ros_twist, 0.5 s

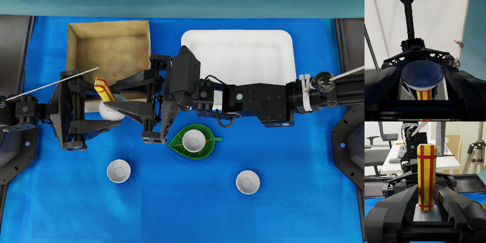R 32 129 268, 6 100 -3, 100 -6 -1, 21. L 31 137 211, 10 -99 0, 99 10 4, 53. Camera -167 5 798, 28 0 -96, 2 -100 0

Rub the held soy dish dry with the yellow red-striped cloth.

right_twist: {linear: {x: 0.001, y: 0.000, z: 0.004}, angular: {x: 0.00, y: 0.00, z: 0.00}}
right_gripper: {position: 0.000}
left_twist: {linear: {x: 0.000, y: 0.001, z: -0.005}, angular: {x: 0.01, y: 0.00, z: 0.00}}
left_gripper: {position: 0.013}
